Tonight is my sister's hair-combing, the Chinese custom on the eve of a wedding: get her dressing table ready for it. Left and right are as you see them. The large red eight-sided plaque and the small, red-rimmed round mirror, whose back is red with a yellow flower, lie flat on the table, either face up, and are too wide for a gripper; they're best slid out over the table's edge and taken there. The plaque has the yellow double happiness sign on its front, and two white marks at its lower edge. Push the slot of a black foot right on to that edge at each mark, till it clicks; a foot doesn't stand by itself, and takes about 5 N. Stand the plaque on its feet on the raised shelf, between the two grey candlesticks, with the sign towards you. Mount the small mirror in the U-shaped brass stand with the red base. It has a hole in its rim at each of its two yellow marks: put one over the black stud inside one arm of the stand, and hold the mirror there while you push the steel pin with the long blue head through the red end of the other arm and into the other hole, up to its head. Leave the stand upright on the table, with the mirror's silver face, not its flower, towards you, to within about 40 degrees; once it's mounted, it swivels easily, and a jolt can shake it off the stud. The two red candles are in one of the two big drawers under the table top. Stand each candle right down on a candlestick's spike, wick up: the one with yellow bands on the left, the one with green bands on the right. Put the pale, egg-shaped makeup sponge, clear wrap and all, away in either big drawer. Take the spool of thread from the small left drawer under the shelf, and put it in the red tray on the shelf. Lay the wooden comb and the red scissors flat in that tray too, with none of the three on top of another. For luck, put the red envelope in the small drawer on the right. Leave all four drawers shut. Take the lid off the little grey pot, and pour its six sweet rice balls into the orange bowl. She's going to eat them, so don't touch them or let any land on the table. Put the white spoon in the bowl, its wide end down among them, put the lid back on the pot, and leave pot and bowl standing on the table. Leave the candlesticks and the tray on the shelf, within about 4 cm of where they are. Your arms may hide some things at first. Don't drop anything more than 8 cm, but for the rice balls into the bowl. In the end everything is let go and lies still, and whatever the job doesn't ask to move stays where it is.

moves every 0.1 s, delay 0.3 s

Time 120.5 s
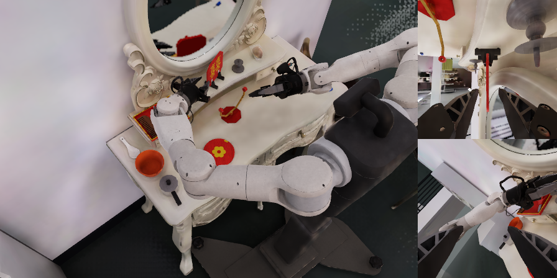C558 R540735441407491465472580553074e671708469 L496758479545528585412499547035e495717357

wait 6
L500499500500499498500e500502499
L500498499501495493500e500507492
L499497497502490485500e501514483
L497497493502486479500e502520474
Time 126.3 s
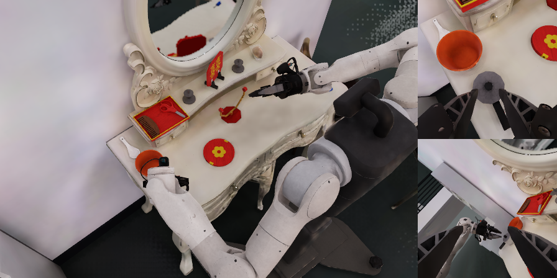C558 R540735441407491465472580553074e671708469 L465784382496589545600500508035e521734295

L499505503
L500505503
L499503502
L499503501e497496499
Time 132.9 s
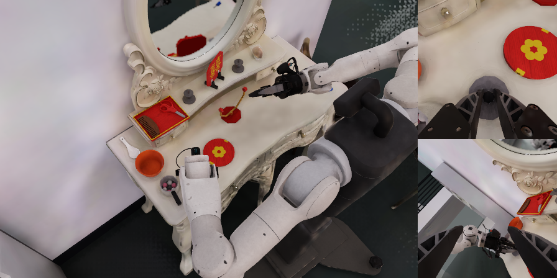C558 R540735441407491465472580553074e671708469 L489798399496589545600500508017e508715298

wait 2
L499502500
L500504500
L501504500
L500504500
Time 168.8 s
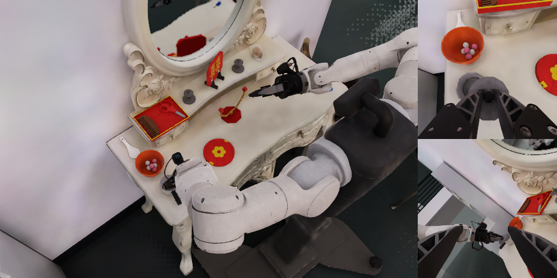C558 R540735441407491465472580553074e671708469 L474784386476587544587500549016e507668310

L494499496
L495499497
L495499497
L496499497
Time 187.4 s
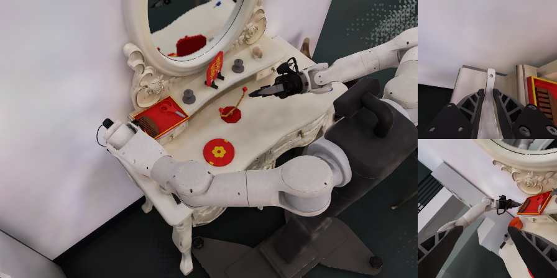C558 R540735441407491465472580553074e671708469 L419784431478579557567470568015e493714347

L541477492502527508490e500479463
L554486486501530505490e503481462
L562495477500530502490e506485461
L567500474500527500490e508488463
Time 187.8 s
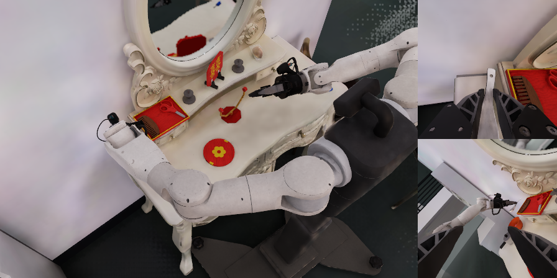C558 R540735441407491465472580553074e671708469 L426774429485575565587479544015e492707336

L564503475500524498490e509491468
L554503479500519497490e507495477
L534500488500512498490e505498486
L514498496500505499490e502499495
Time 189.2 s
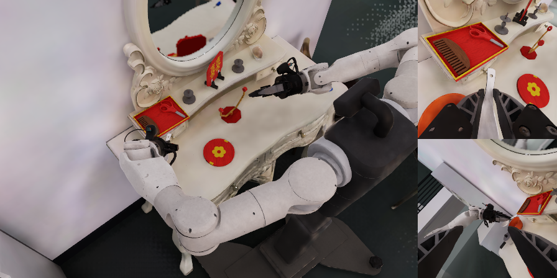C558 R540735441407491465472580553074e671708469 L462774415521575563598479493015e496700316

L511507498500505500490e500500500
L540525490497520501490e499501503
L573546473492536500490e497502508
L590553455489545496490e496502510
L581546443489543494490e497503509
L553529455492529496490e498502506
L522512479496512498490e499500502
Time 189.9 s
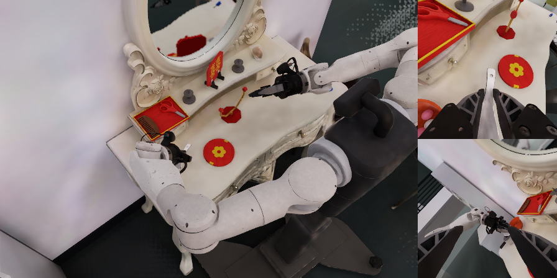C558 R540735441407491465472580553074e671708469 L482785408541578547589478460015e496700318

L505501496499503499490
hold
hold
hold
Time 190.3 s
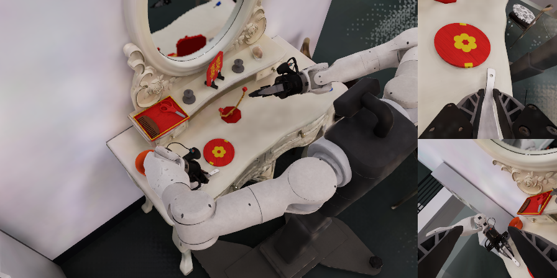C558 R540735441407491465472580553074e671708469 L500795394557579523569469435015e495701320

hold
L500502500
L500504500
L500506500
L500506499
L501507499
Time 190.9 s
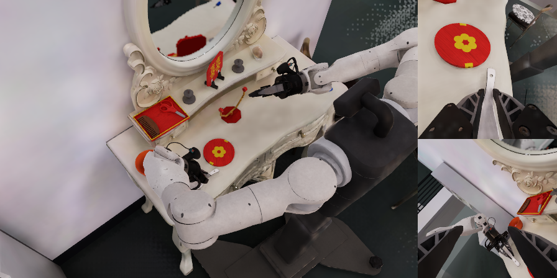C558 R540735441407491465472580553074e671708469 L500796394557579523569469435015e495701320

L501506499
L501505499
L500505499
L500506498
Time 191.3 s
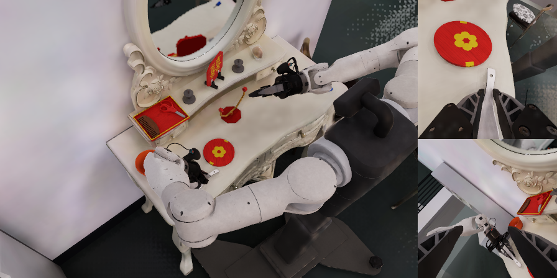C558 R540735441407491465472580553074e671708469 L500797394557579523569469435015e494702321

L500507498
L500507498
L501505499
L501503499500500500516
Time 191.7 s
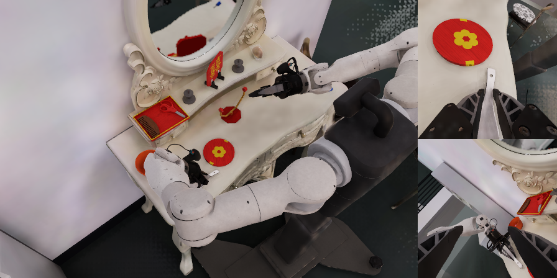C558 R540735441407491465472580553074e671708469 L500799394557579523569469435015e494702322

L500502499500500500516
L500502498500500500513
L500502498
L501502498
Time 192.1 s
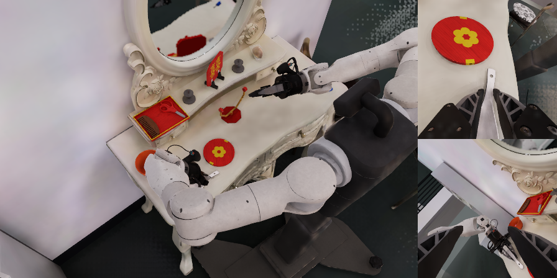C558 R540735441407491465472580553074e671708469 L500800394557579523569469435022e494702323

L501502498
L501502498
L500502498
L500502498
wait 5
L495484499499500501500
L490467499499500502500
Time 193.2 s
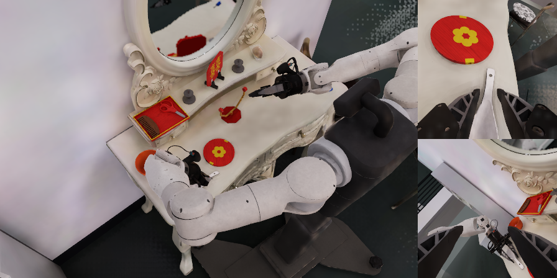C558 R540735441407491465472580553074e671708469 L500801394557579523569469435029e494702322

L494474508497502507500
L502492513495504511500
L507499513495505509500
L506501511495505510500
L506502511494505512500
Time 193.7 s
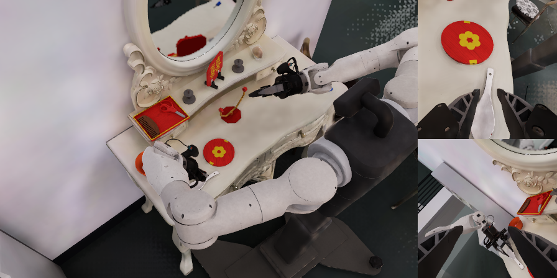C558 R540735441407491465472580553074e671708469 L497793394551584518571471435029e495699321

L507500509495504509500
L506500507495503509500
L505501506494504511500
L508499507494505512500
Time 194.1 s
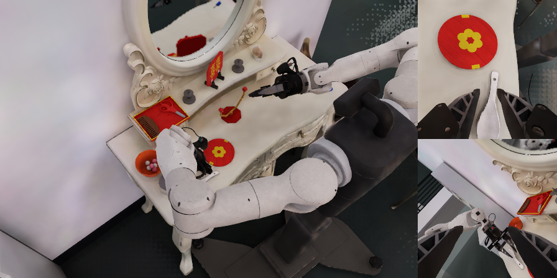C558 R540735441407491465472580553074e671708469 L499794398539592508571476433029e493697326

L506499506494504512500
L506499504494504512500
L506498503494504512500
L507497502494504511500
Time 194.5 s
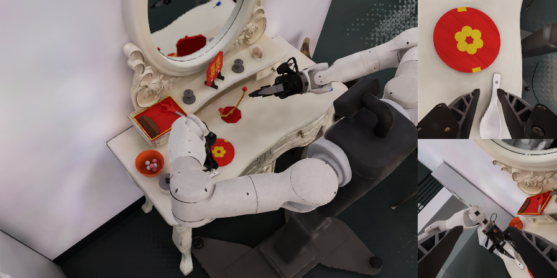C558 R540735441407491465472580553074e671708469 L500794400524597498571481432029e492695332

L506497501494504512500
L504498501497503507500
L504498501497503506505
L502497500496502509505e503488519
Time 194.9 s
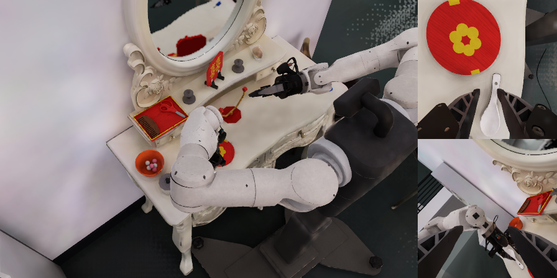C558 R540735441407491465472580553074e671708469 L502794401507599488571487431029e492692340

L505497500496503509500e504486522
L504495498495503512500
L505495497493503515500
L504492497492505517500
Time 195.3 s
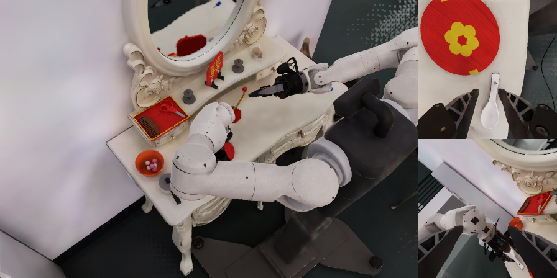C558 R540735441407491465472580553074e671708469 L503793401495598483570491429033e493688348

L500491495492505518500
L500494496495503510500
L499497498498501503500e511491512
hold
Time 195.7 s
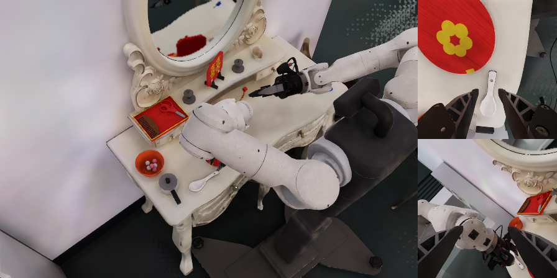C558 R540735441407491465472580553074e671708469 L506792401477594475568497427033e500675366

hold
hold
hold
hold
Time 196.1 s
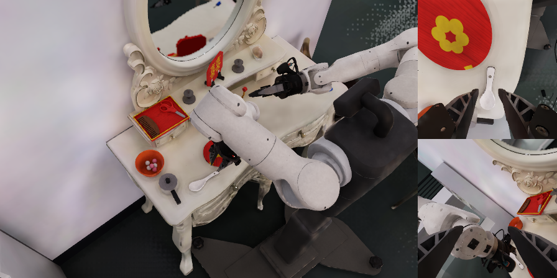C558 R540735441407491465472580553074e671708469 L506791399469591472567500425033e507670375

hold
L499504499
L499509498500502500500
L499511496e508498511
L499510496e512495514
L497507497500502501500
L498507497
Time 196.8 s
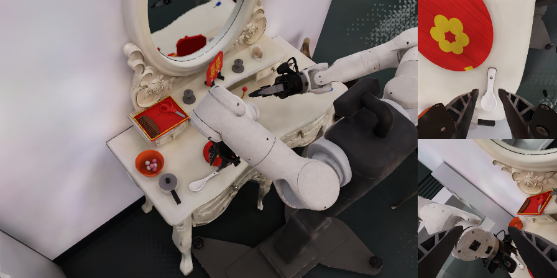C558 R540735441407491465472580553074e671708469 L505793399468591472566500425033e507670376

L500507496e511497512
L500507497e515494515
L497504499500502501500
L498504498
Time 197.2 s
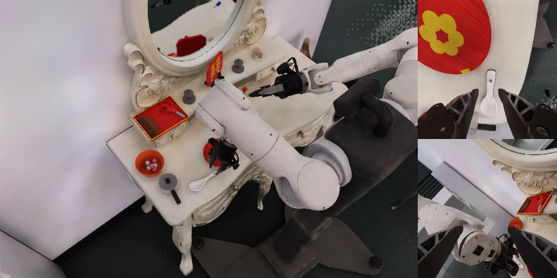C558 R540735441407491465472580553074e671708469 L505795398467591473564501424033e510670379

L500503498e512496510
L501504497e515495513
L498503498
L498504497
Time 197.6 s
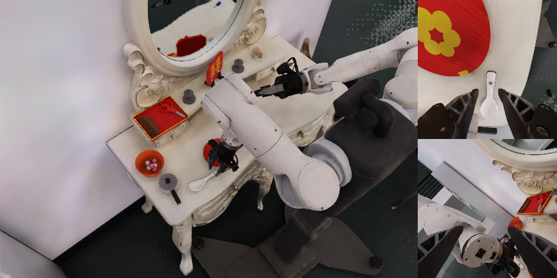C558 R540735441407491465472580553074e671708469 L504798398467591474563500423033e514669383

L499505498
L499505498e509500509
L499505498e511500510
L498504499
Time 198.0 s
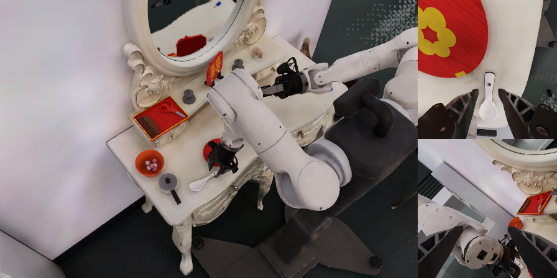C558 R540735441407491465472580553074e671708469 L504799397467591474563501422033e517668386

L498504499
L499505498
L500503498500500499466
L500502499500500499466e503500503
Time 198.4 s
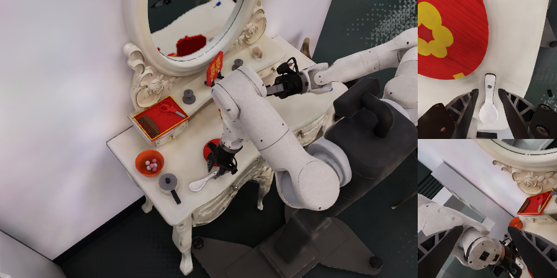C558 R540735441407491465472580553074e671708469 L503801397467591474563501422033e520668389

L500501499499500500479e504499503
L501500499499500500485
L501500498500500500485
L502500499500500500485
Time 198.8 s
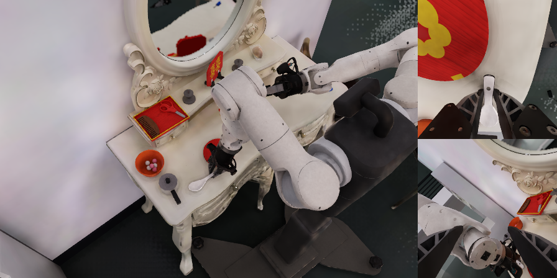C558 R540735441407491465472580553074e671708469 L503802396467591474563500422015e520669389

L502500499
hold
hold
hold
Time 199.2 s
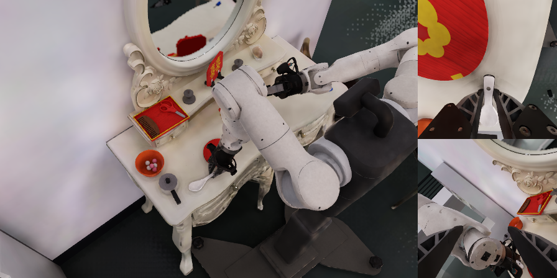C558 R540735441407491465472580553074e671708469 L503802396467591474563501423015e520668389

L501488499
L501476499
L499469501
L500469500
L500482500
L500494501
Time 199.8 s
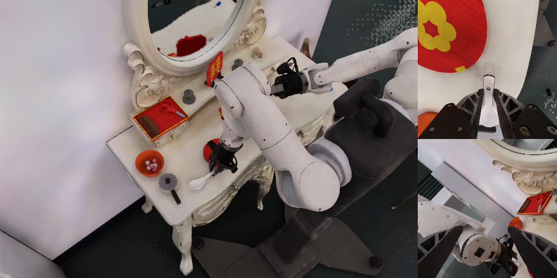C558 R540735441407491465472580553074e671708469 L503796396467590473563500423015e522664388

L500500500
hold
hold
L499501504503498499490e497499496
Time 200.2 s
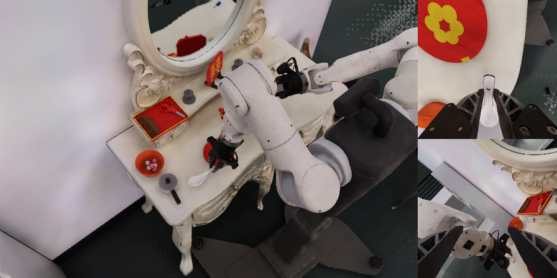C558 R540735441407491465472580553074e671708469 L503789396467590473563500423015e524658384

L498502514511493496490e490497487
L495500529522485493490e482494475
L487494543532478492490e477492464
L473483554539471493490e473494454
L456470555544464496490e472498446
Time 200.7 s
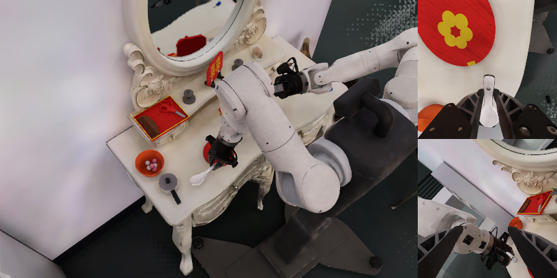C558 R540735441407491465472580553074e671708469 L504790399471593478566503425015e522658382

L437458548547457498490e474502441
L423451527545452500490e477507440
L415451502539450501490e482511442
L420460480532452500490e486514448
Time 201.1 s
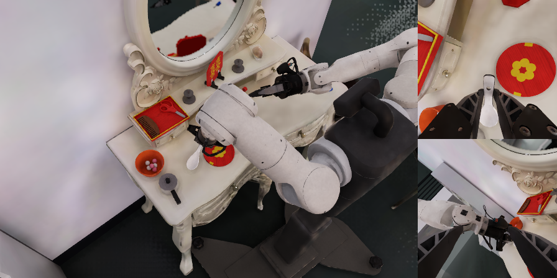C558 R540735441407491465472580553074e671708469 L490781422478593529593529478015e511656361

L432472466525457500490e490516457
L451484464518466499490e494514467
L473493475510480499490e497509480
L490497489504492499490e499503492
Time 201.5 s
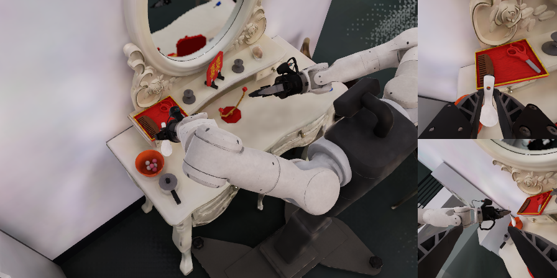C558 R540735441407491465472580553074e671708469 L457764421447570548579521557015e504660340

L498499497
hold
hold
hold
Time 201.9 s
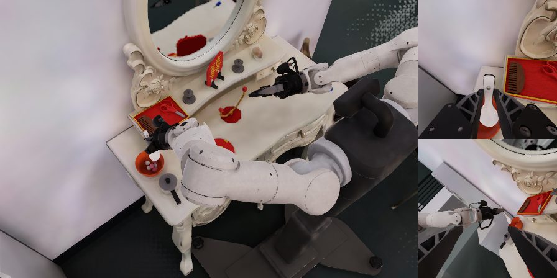C558 R540735441407491465472580553074e671708469 L448761412437565542563511577015e502664331

L489502500505494501490e494511498
L467505494513482502490e485533491
L461508485513478502490e484538488
L478506488506488501490e492521494
L495501498502497501490
hold
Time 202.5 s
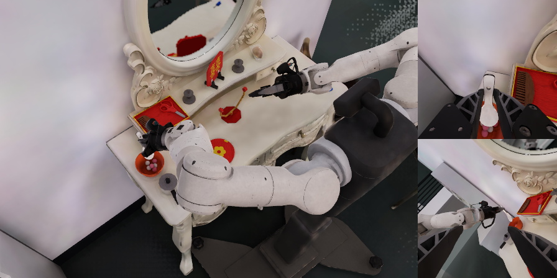C558 R540735441407491465472580553074e671708469 L440762411429560538549503587015e499670330

hold
hold
hold
L500504496
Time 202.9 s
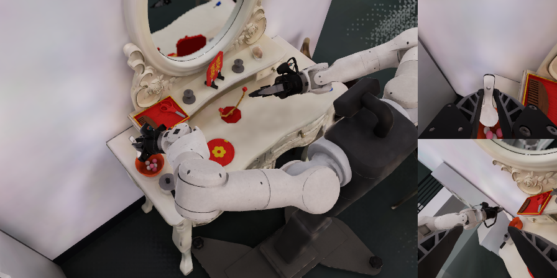C558 R540735441407491465472580553074e671708469 L436762409426557535543500590015e497675328

L499507491
L499510486499500499490
L499505491
L499505492
L499507490
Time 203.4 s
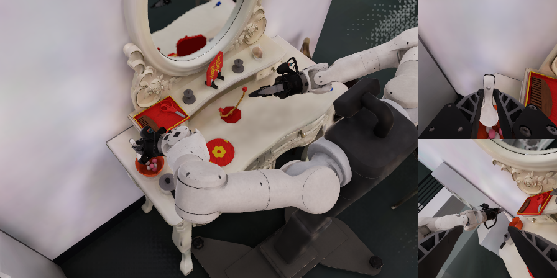C558 R540735441407491465472580553074e671708469 L436764406426557535543500590015e497675327

L499509487
L499505493
L499505493
L499507490499500499490
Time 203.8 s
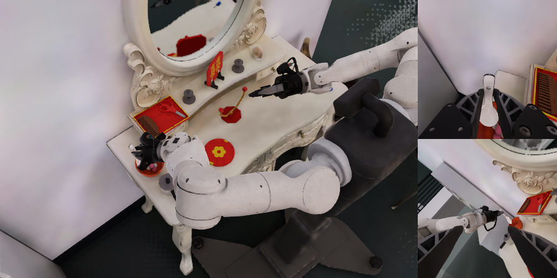C558 R540735441407491465472580553074e671708469 L436767402426558535544501590015e498677324

L499509486
L499505492
L499506492
L499508491
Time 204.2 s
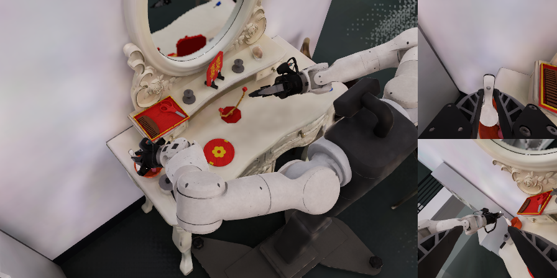C558 R540735441407491465472580553074e671708469 L435770399427559535543501590015e498678322

L499510488
L499511493
L499512496
L497512499498500497490
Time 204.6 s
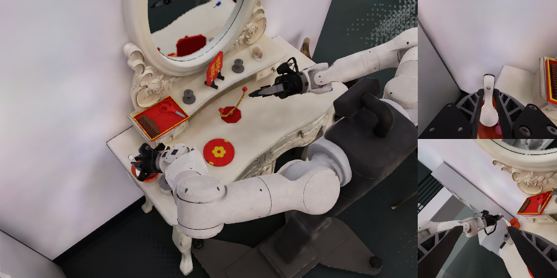C558 R540735441407491465472580553074e671708469 L435773395427559535544501590015e498679320

L495510501497500494490
L495504502498500497490
L495504501496499494490
L495505502494500489490
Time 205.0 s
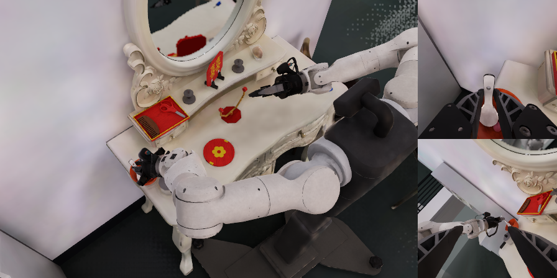C558 R540735441407491465472580553074e671708469 L435777394429562534544501590015e497680321

L492501504496500491490
L492502502496499492490
L495505501495500491490
L494503502495500491490
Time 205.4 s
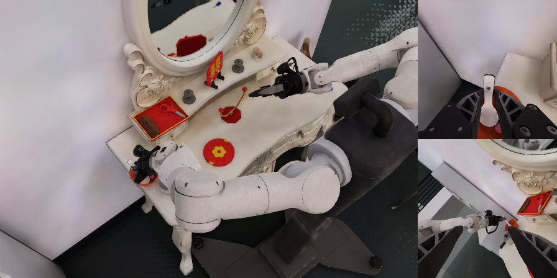C558 R540735441407491465472580553074e671708469 L434780395437572530544501590015e497679324

L495503501497500493490
L495502501497500495490
L497504500497499494490
L497503501497500494490
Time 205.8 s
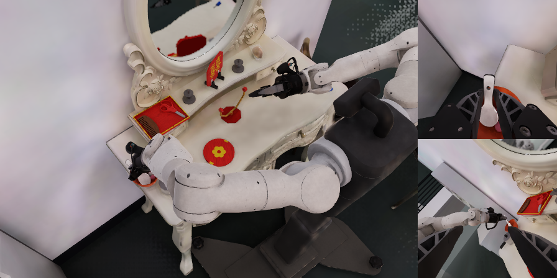C558 R540735441407491465472580553074e671708469 L432781395447581525544501590015e496678328

L496504500497500494490
L496504501497500494490
L497502501498500496490
L498502500498499496490
